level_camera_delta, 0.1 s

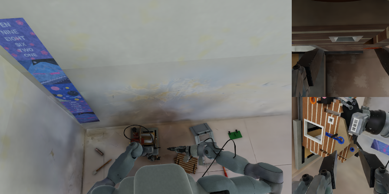R 159 1370 219, -88 46 15, -48 -83 -27, 32. L 70 1529 201, 50 86 1, 3 0 -100, 68. Camera 1572, -1 91 41, 100 1 0

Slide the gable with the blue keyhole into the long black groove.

R500500500500500500501 L499501505501500500459
